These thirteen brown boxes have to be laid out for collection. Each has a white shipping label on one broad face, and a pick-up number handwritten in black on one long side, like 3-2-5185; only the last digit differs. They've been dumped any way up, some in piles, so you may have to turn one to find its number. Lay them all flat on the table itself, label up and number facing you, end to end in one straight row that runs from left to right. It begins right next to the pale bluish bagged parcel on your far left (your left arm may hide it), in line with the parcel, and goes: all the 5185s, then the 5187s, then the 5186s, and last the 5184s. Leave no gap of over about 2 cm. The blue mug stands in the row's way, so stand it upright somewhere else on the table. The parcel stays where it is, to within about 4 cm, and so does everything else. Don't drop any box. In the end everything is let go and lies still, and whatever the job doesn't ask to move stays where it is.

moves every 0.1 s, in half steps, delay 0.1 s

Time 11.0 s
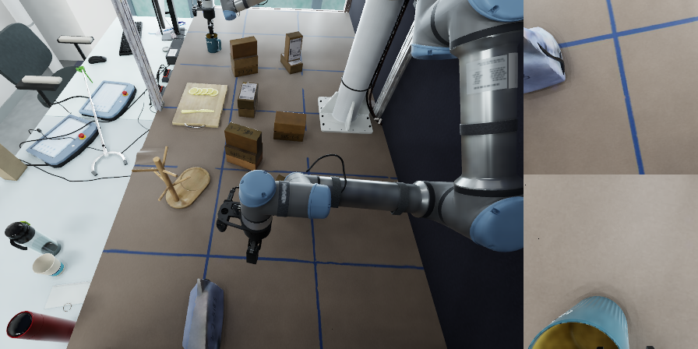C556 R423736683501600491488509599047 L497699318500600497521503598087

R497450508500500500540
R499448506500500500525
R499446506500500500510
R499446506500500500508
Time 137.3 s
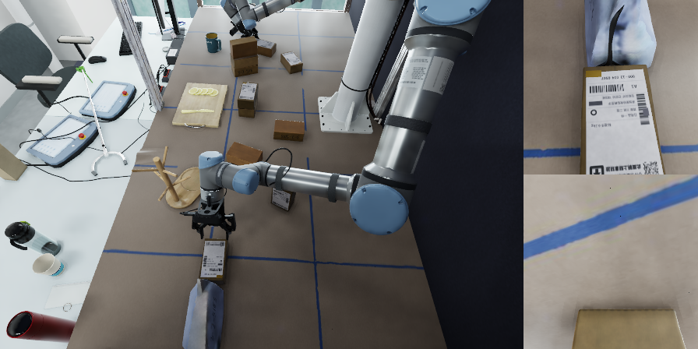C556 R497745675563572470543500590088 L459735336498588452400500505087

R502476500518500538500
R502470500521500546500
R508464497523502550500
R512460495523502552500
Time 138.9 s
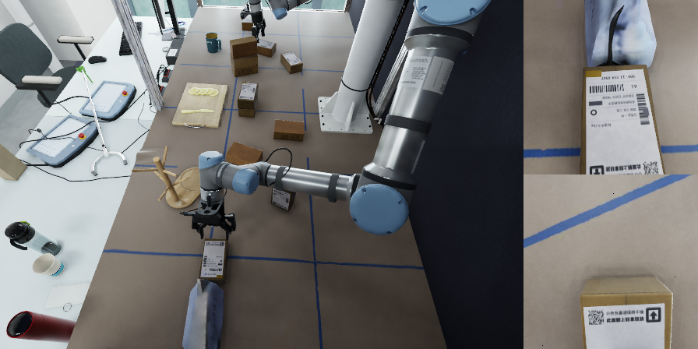C556 R502735672514599493543500590088 L459735336498588452400500505087

R510494497505500512500
R510494497505500510500
R510494497505500510500
R508494497505500510500
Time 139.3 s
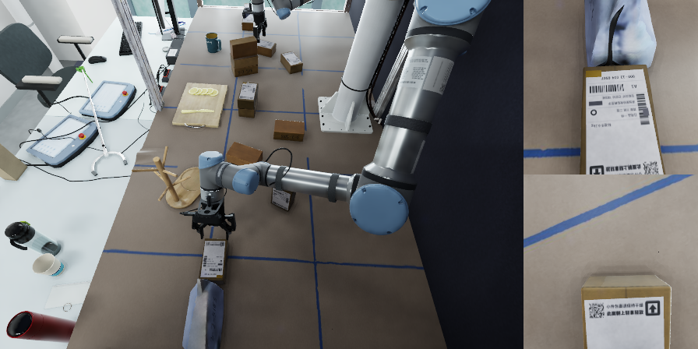C556 R503735672510599495543500590088 L459735336498588452400500505087

R508494497503500508500
R508494499503500508500
R508494499503500508500
R508496499503500508500
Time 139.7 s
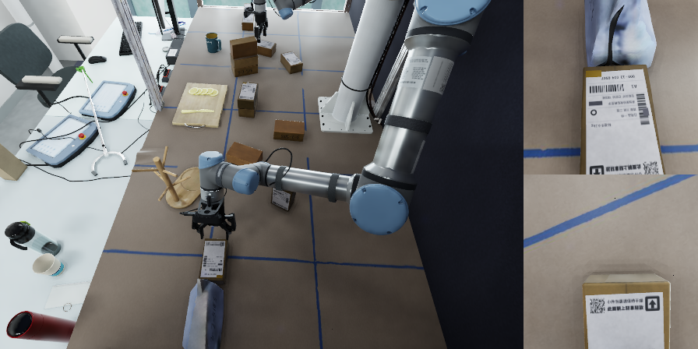C556 R504734671506600497543500590088 L459735336498588452400500505087

R508496499505500508500
R508496499505500508500
R508494497505502508500
R508494497503502508500
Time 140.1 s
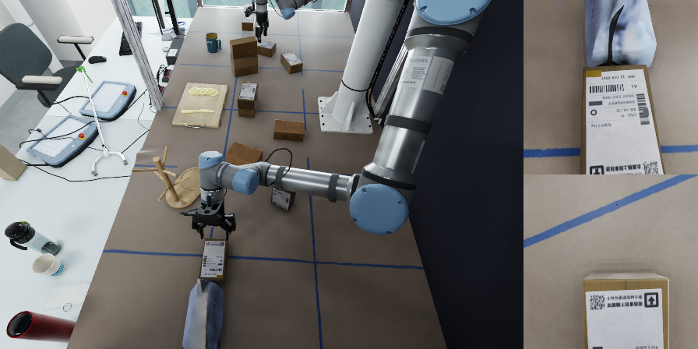C556 R505734671503600499543500591088 L459735336498588452400500505087

R508494499503502508500
R506496499
R504498500
hold
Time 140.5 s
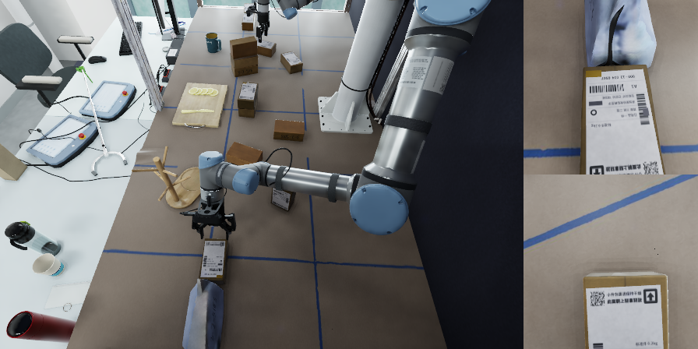C556 R506734671500600500543500590088 L459735336498588452400500505087

hold
hold
hold
hold
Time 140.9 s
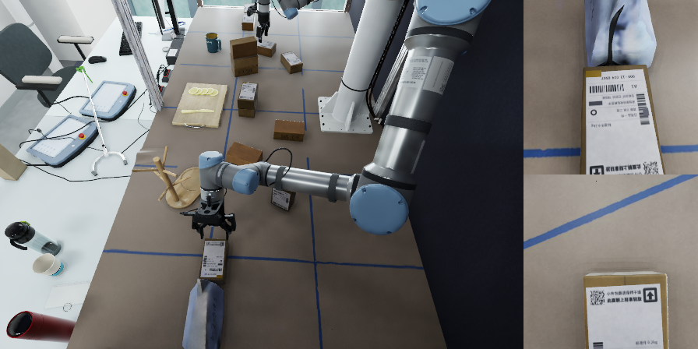C556 R506734671500600500543500590088 L459735336498588452400500505087

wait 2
R502508502486498505500
R506516503475496511500
R509524505463496516500
R513528507456496521500
R511534507463496516500
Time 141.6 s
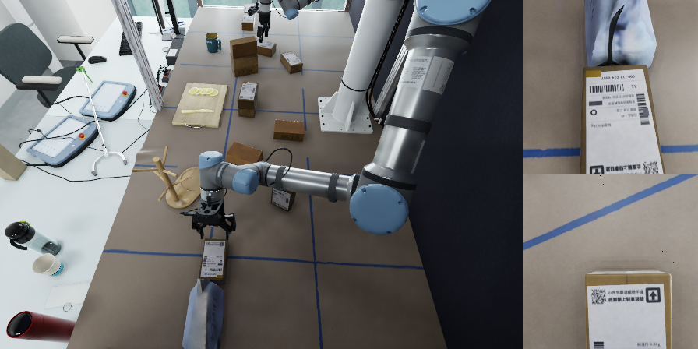C556 R506736670495599489542512590088 L459735336498588452400500505087

R511538505475498511500
R507536505484498506500
R502530496492500503500
R497522486
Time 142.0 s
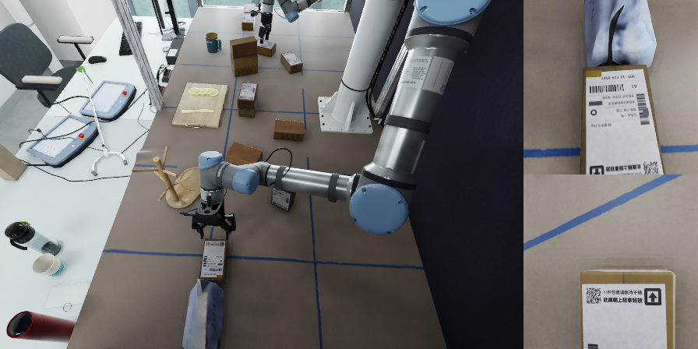C556 R507739671491597479540523589088 L459735336498588452400500505087

R494518484506500497500
R495516488514500495500
R497522494525500489500
R498524496533498487500
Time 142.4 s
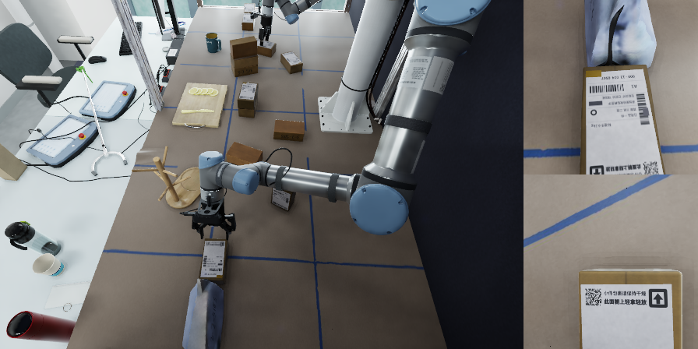C556 R507742670492598481540520589088 L459735336498588452400500505087

R500528502537498484500
R502530504535498484500
R502522504527500487500
R502520504517500492500
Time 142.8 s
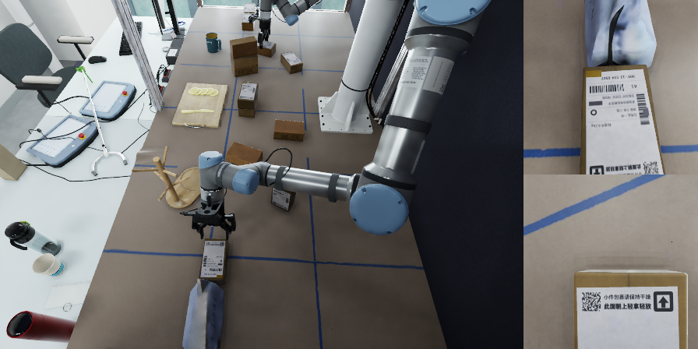C556 R507745670498600496541505591088 L459735336498588452400500505087

R502518502510500495500
R500514500
R500510500
R500506500502500500460
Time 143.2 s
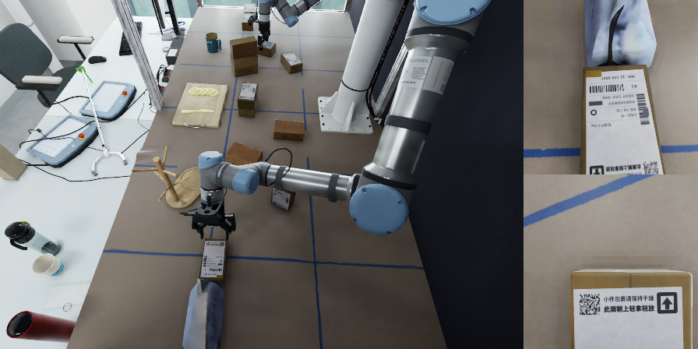C556 R507747670500600500541500591088 L459735336498588452400500505087

R500502500500500500460
R500498500500500500460
R500494500
R500482500500500500460
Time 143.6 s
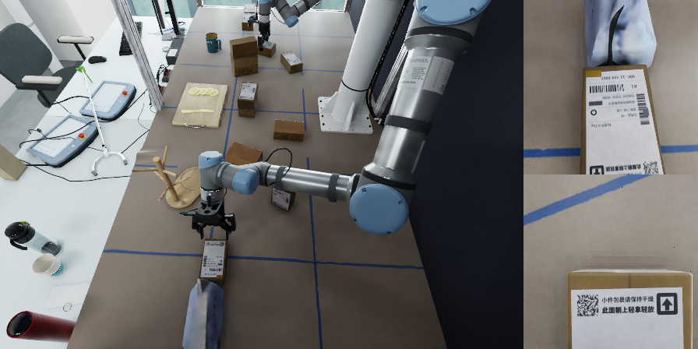C556 R507747670500600500541500591085 L459735336498588452400500505087

R500470500500500500460
R498460500500500500460
R500454500
R500458500
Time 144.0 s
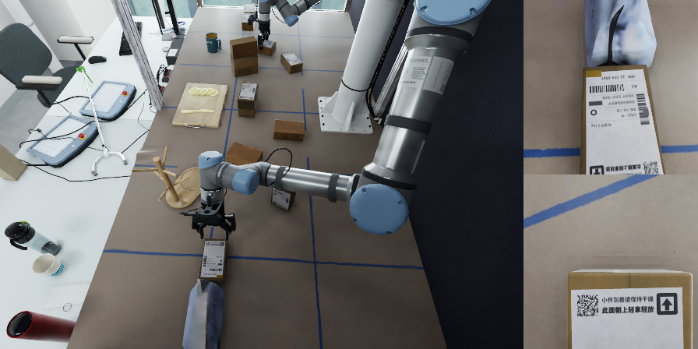C556 R507744670500600500541500591085 L459735336498588452400500505087

R500468500
R500480502
R500488502
R500494502
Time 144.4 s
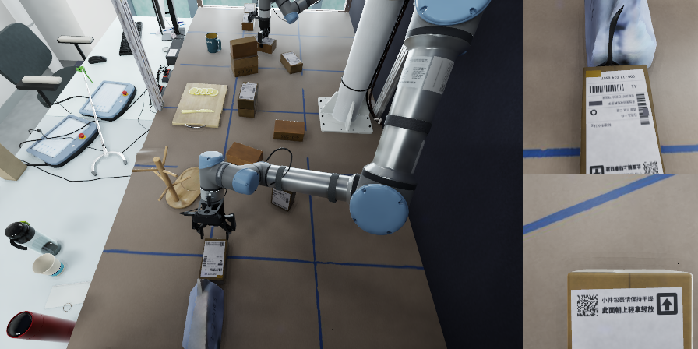C556 R507741670500600500541500591085 L459735336498588452400500505087

R500496500
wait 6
R493500507500506500490
R479500526502520500490
R455498555502542500490
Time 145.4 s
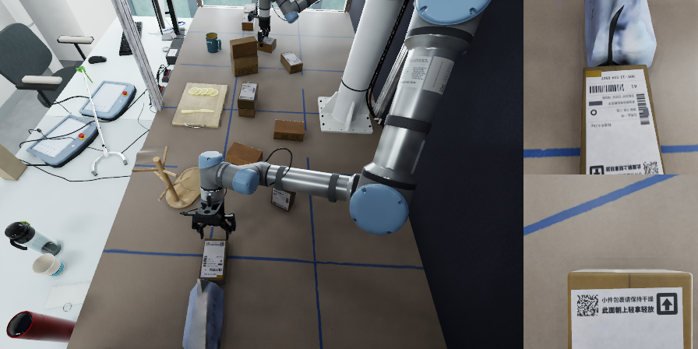C556 R507740671500600500542500591085 L459735336498588452400500505087

R431494589504568500490
R410486622504592502490
R394476647502612502490
R386466666502626502490
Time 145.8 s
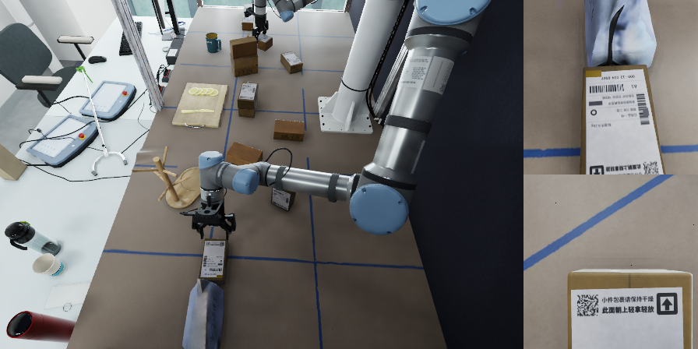C556 R498739682500600501567499574085 L459735336498588452400500505087

R387458676500632502490
R395450675498630502490
R408448664498622502490
R426450640496604500490
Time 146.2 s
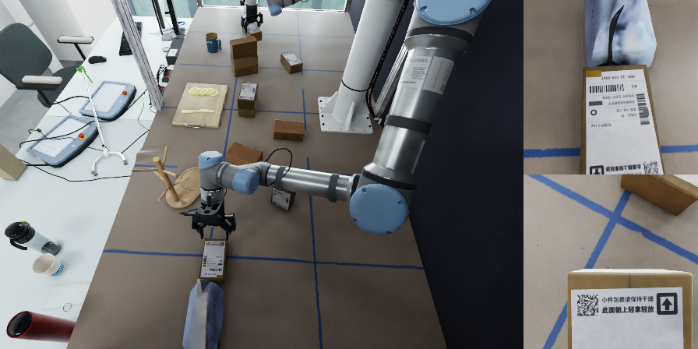C556 R485734703500600501596499529085 L459735336498588452400500505087

R444460606496580500490
R465472570498552500490
R480484540498530500490
R490492521500516500490
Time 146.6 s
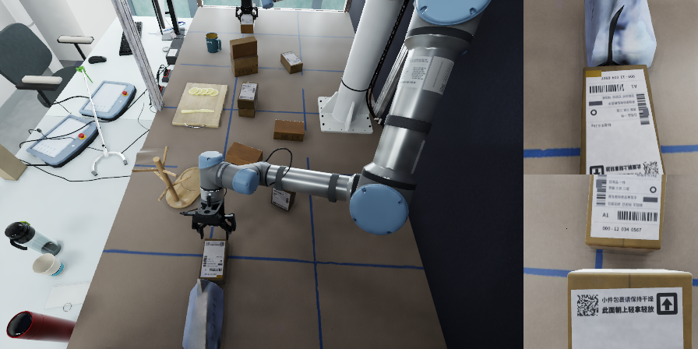C556 R479729715500600500600500498085 L459735336498588452400500505087

R495496511500508500490
R496498504
hold
hold
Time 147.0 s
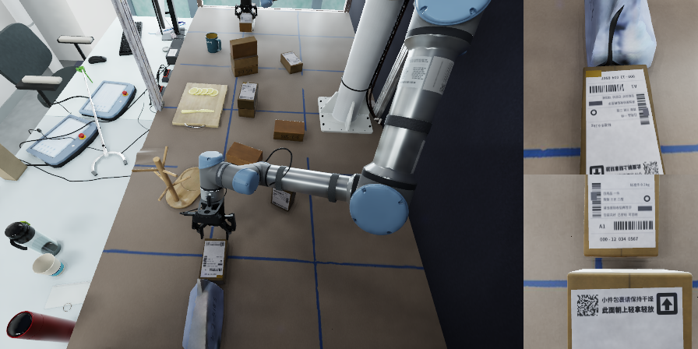C556 R478729716500600500600500495085 L459735336498588452400500505087

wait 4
R500512500
R500524500
R500536500
R502544498
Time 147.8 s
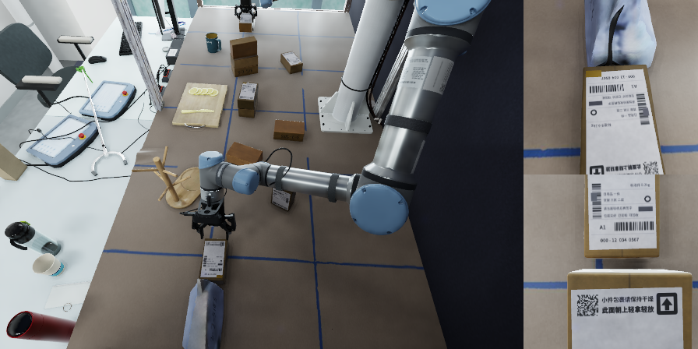C556 R478730716500600500600500494085 L459735336498588452400500505087

R502548498
R502550498
R500552498
R500552498
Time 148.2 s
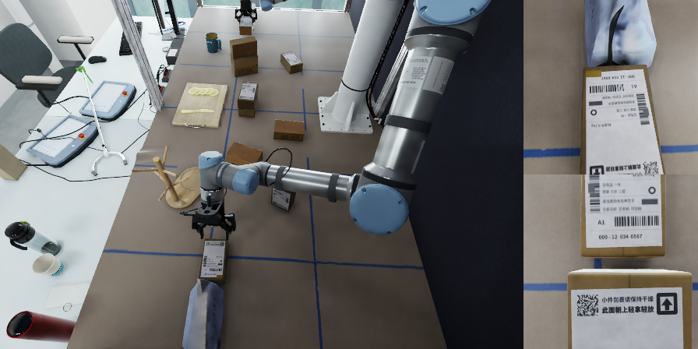C556 R478736716500600500600500494085 L459735336498588452400500505087

R500552498
R500550498
R500546500
R500542500
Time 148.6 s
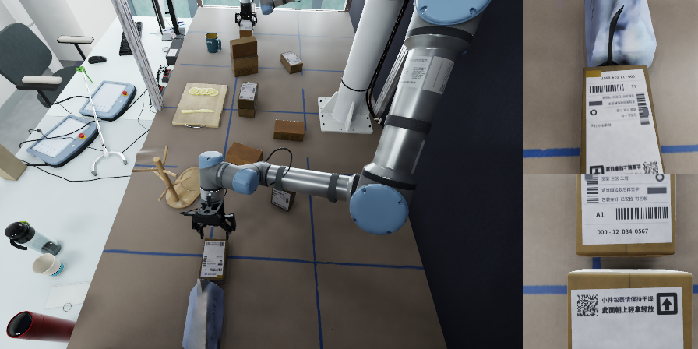C556 R478742716500600500600500494085 L459735336498588452400500505087

R502536500
R502530498
R502520498
R500514498
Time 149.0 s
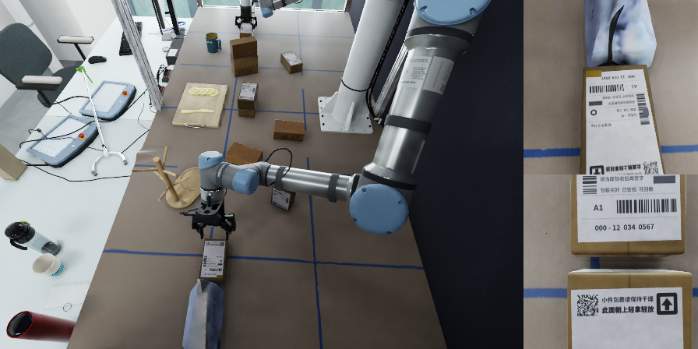C556 R478746716500600500600500494085 L459735336498588452400500505087

R500508498500498500514
R500504498
R500500498
hold
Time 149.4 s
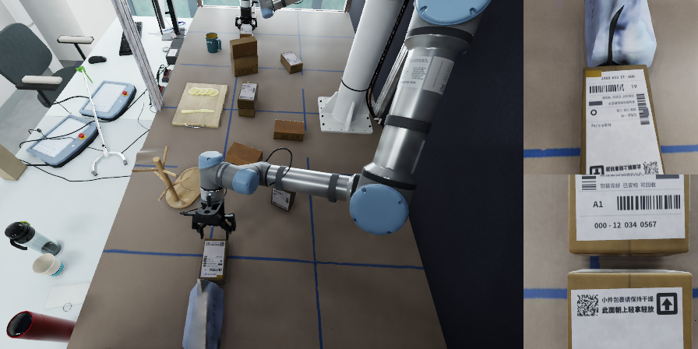C556 R478747716500600500600500495085 L459735336498588452400500505087

R500488500
R500476500
R500464500
R502456502
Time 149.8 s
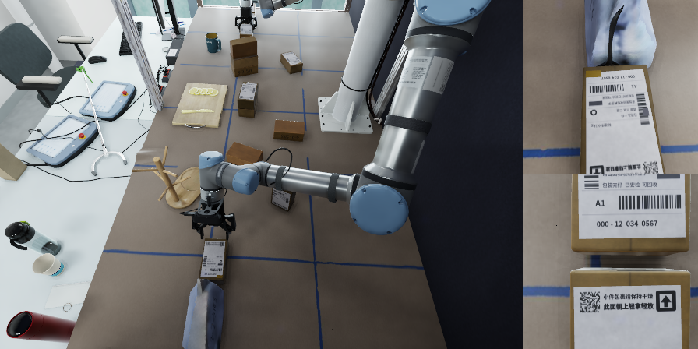C556 R478745716500600500600500495088 L459735336498588452400500505087

R502452502
R502450500
R502450500
R502462500
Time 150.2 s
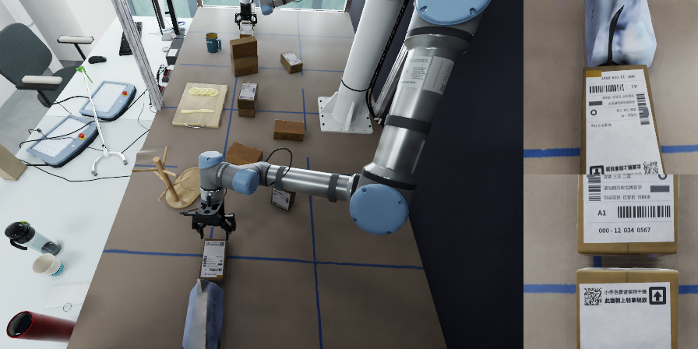C556 R478740716500600500600500495088 L459735336498588452400500505087

R502474502
R502484502
R502492502
R502494502
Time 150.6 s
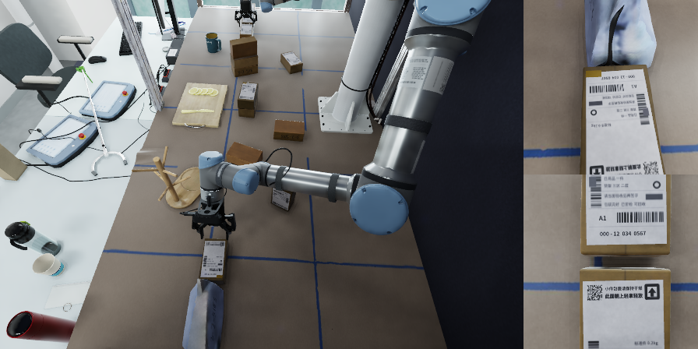C556 R478737716500600500600500495088 L459735336498588452400500505087

hold
hold
hold
hold
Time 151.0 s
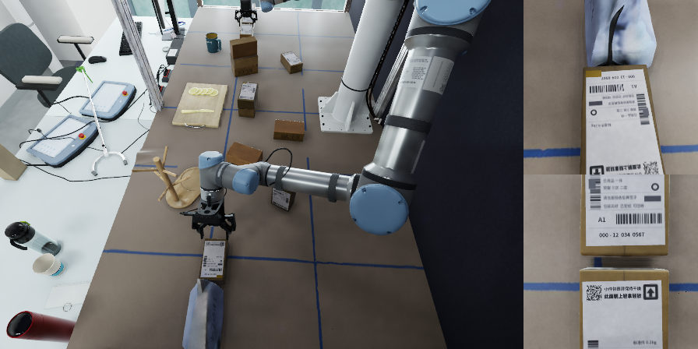C556 R478736716500600500600500495088 L459735336498588452400500505087

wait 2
L505494506502502496500
L519480524507508487500
L537458553514518477500
L556434581522528464500
L575412605530538457500
L588398620537544452500
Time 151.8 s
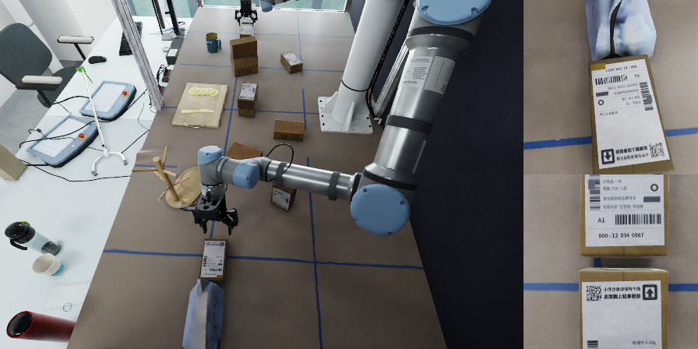C556 R478736716500600500600500495088 L462731341503590456401508512087

L593392625540546454500
L588398616538542460500
L571416591531534471500
L548442561522522480500
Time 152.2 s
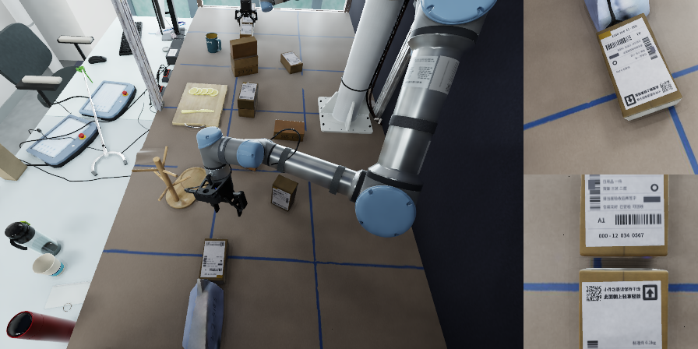C556 R478736716500600500600500495088 L474718357515594470409525534087

L530464535513512489500
L516480518507506493500
L507490509
L502494504
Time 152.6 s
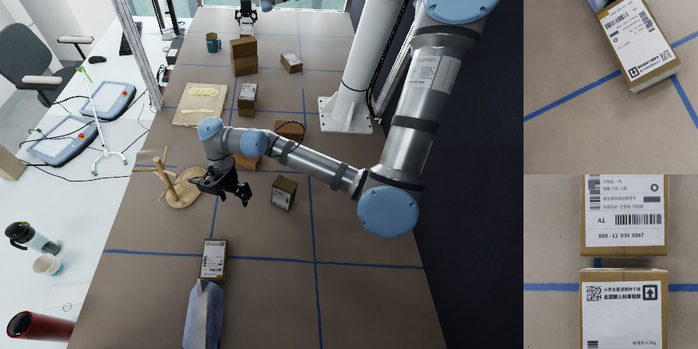C556 R478736716500600500600500495088 L478714361518595475412527540087

L500496502
hold
hold
hold
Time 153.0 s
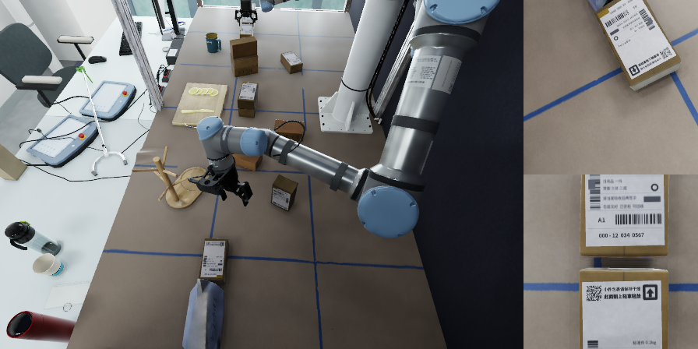C556 R478736716500600500600500495088 L478713362518595475413527541087

L505498514498510500500
L526490544491536495500
L555478583484570485500
L586464620480602478500
L606448636475622470500
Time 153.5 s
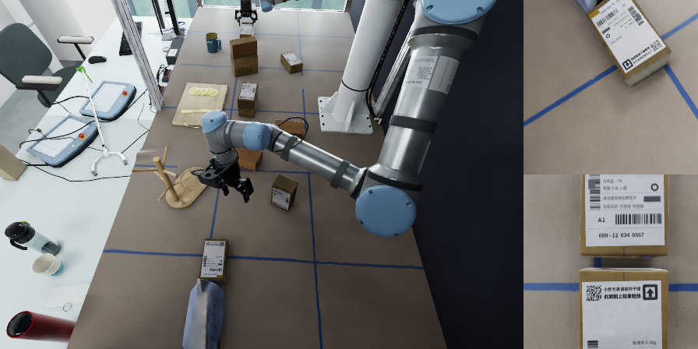C556 R478736716500600500600500495088 L480711367516594470419530551087

L610440634475624468500
L595444607479604474500
L568460572484572482500
L542474542491544489500
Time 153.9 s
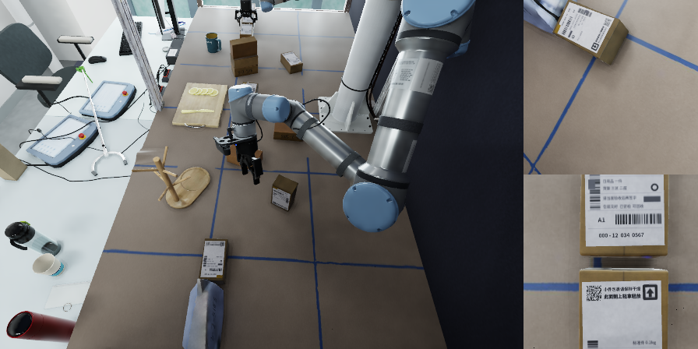C556 R478736716500600500600500495088 L493704383508588454460545580087

L522488522495524494500
L511496511498512496500
L507500505
L504502502
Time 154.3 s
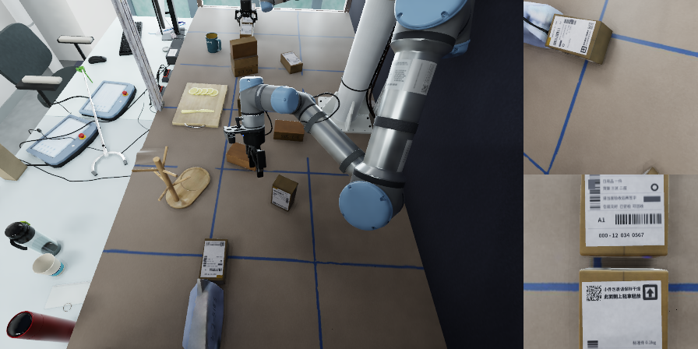C556 R478736716500600500600500495088 L496702386505587452469547582087

hold
hold
L496506504500500498500
L486522518503504492500
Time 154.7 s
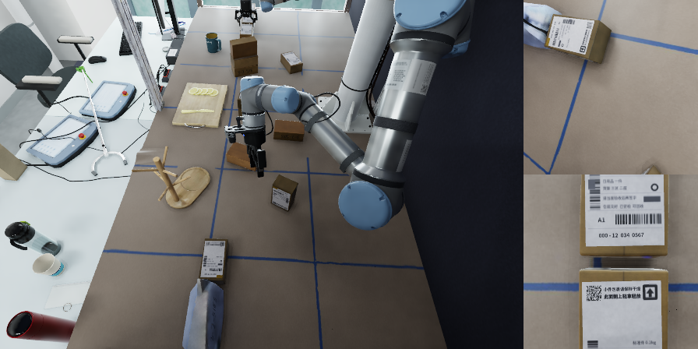C556 R478736716500600500600500495088 L496703386505587451470548582087

L470544541506512481500
L451570569513520469500
L434592599518528458500
L418606629525536449500
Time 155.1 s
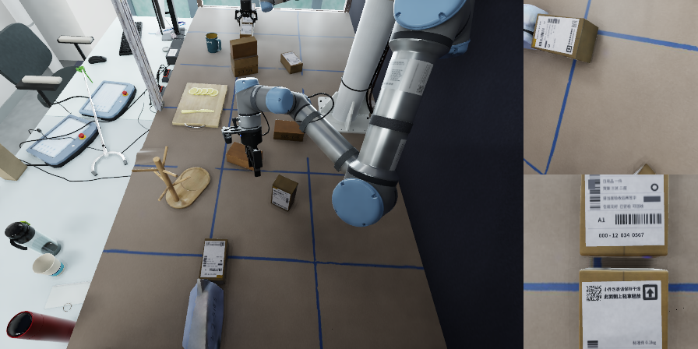C556 R478736716500600500600500495088 L492708392510588453479548585087

L409612656530542443500
L403610679538546440500
L403602695542548437500
L408588702546548441500
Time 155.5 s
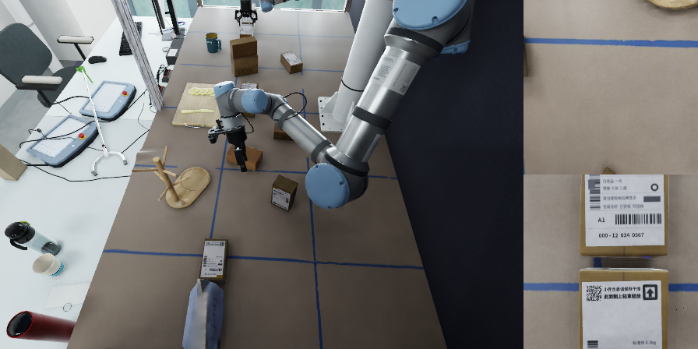C556 R478736716500600500600500495088 L482722411525589462506538592087

L416570703547546445500
L425554694547542451500
L437538677544536457500
L451524648539530466500
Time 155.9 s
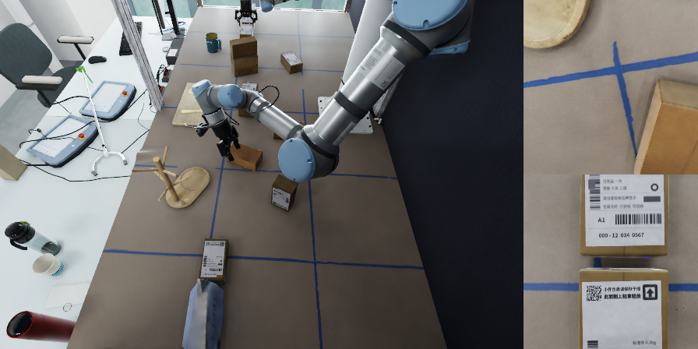C556 R478736716500600500600500495088 L472731434539588473531515594087

L465514612530522475500
L477506573519514486500
L486502542511508493500
L492500523506504495500
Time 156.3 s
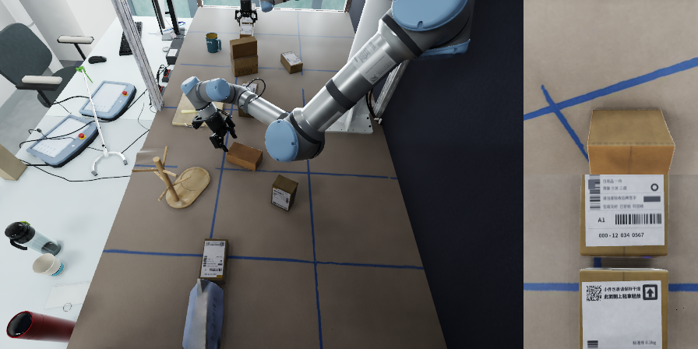C556 R478736716500600500600500495088 L468732446545587479539502592087

L495500511
L497500506
L496500502
hold
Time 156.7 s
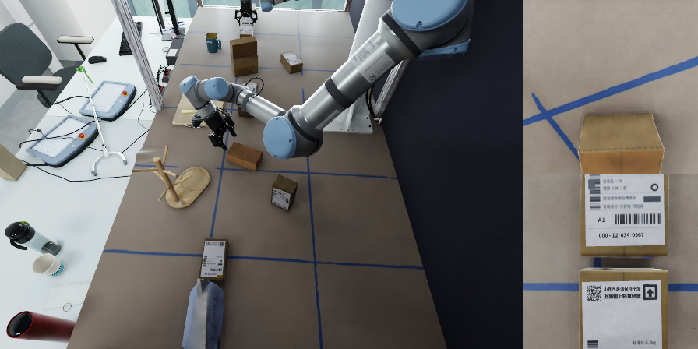C556 R478736716500600500600500495088 L468733448546586480541500591087

hold
hold
hold
hold
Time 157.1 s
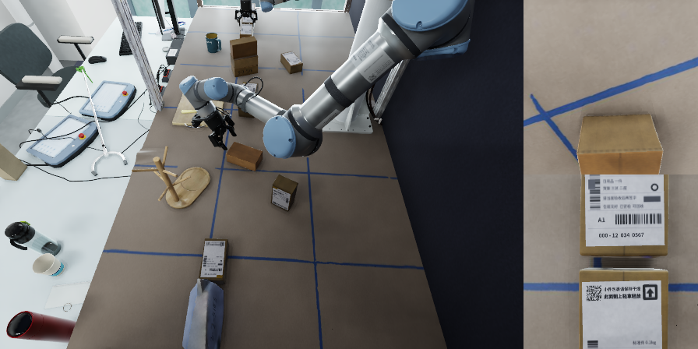C556 R478736716500600500600500495088 L467733448546586479540500591087

L502506498489506507500
L506512497477512510500
L510518499467518515500
L515524505462524518500
L518530502469520515500
L520534500479514510500
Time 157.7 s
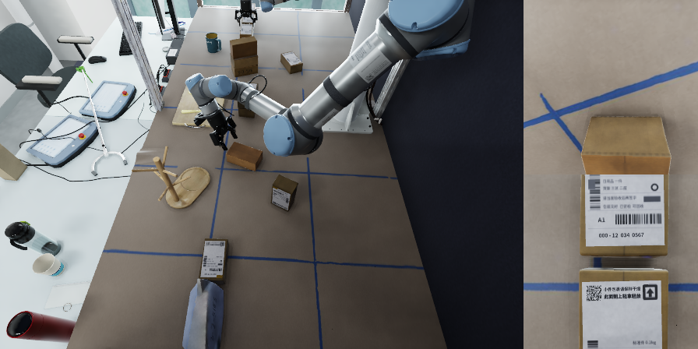C556 R478736716500600500600500495088 L468735448539585465547515587087

L520534500486508505500
L513526493494504503500
L506520483
L506518481504498498500
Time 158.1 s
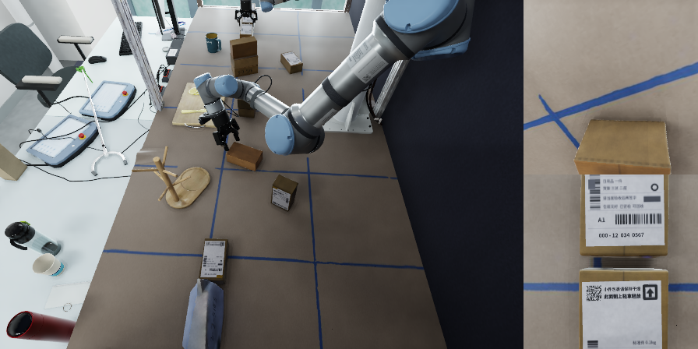C556 R478736716500600500600500495088 L470738447535584459549521585087

L506518483512494495500
L511522489521488490500
L511524489529482487500
L513526493527482487500
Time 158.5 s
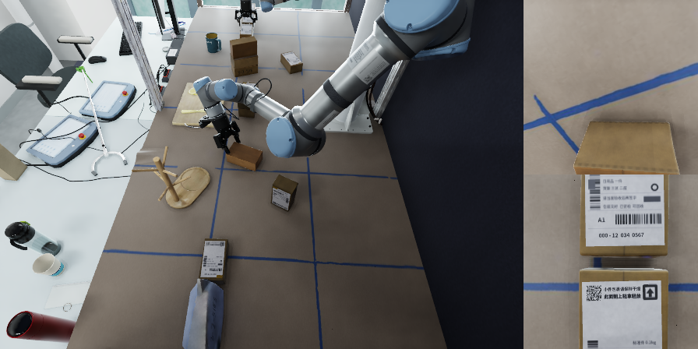C556 R478736716500600500600500495088 L471740446539585465547514587087

L514526495525484489500
L516526494519488492500
L516526494518490494500
L514524495512492495500
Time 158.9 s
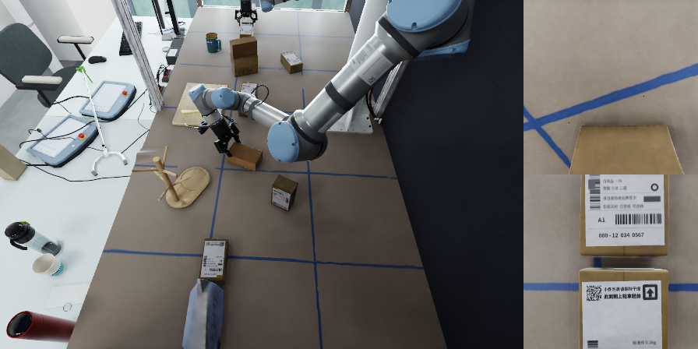C556 R478736716500600500600500495088 L472743446544587477541503591087

L514522495508496497500
L510516495
L506510495
L506506495500500500460
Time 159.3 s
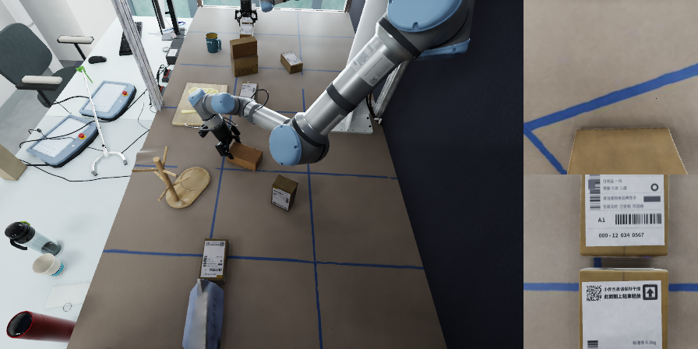C556 R478736716500600500600500495088 L474745445546587480540500592087

L504502496500500500460
L504500498500500500460
L504496500
L502482502500500500460
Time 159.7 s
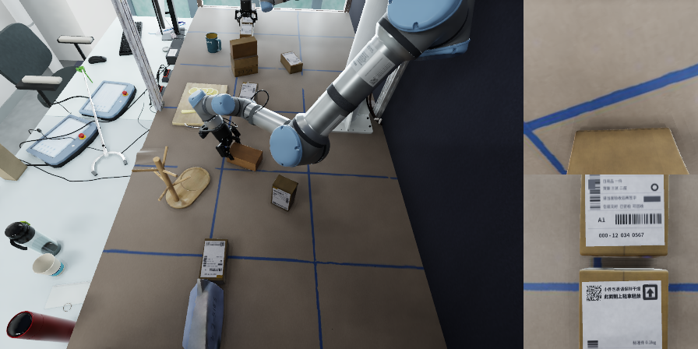C556 R478736716500600500600500495088 L474746445546587480540500592085

L502472502500500500460
L502460502500500500460
L500454500
L498458498
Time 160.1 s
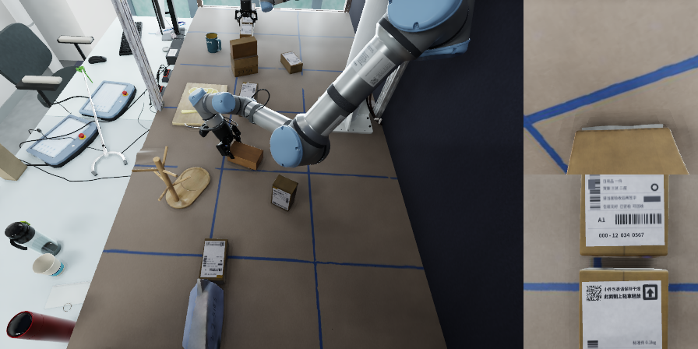C556 R478736716500600500600500495088 L474743445546587480540500592085

L498468498
L498478498
L498486500
L498492500
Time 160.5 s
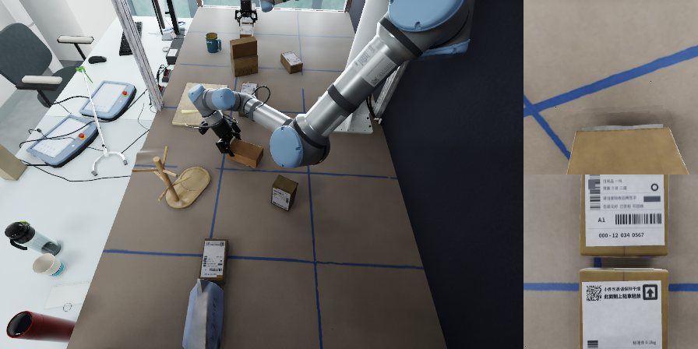C556 R478736716500600500600500495088 L474739445546587480540500592085

L498494500
hold
hold
hold
